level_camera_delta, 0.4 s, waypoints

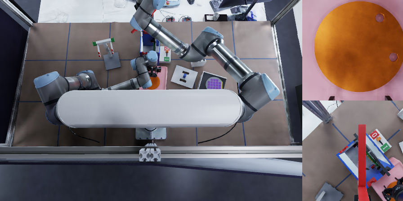R -59 1072 788, 0 100 -1, 74 -1 -67, 14. L -1 1485 570, 1 100 0, -100 1 8, 74. Camera 1607, -1 98 21, 100 1 0

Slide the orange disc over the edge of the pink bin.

R500500500500500500486 L499514495500500501501
